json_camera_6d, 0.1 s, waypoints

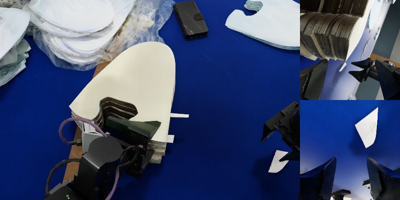R 312 117 675, 0 49 87, 57 72 -40, 56. L 2 92 639, 40 -47 79, 17 -81 -57, 87. Camera 711, -2 -50 -86
{"right": {"position": [0.312, 0.117, 0.675], "rotation": [0.821, -0.495, 0.284, 0.571, 0.715, -0.402], "gripper": 0.056}, "left": {"position": [0.002, 0.092, 0.639], "rotation": [-0.902, -0.356, 0.244, 0.165, -0.808, -0.566], "gripper": 0.087}}

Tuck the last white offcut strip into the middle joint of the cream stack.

{"right": {"position": [0.349, 0.122, 0.687], "rotation": [0.708, -0.616, 0.346, 0.706, 0.606, -0.367], "gripper": 0.056}, "left": {"position": [0.004, 0.090, 0.640], "rotation": [-0.902, -0.355, 0.246, 0.165, -0.810, -0.563], "gripper": 0.087}}
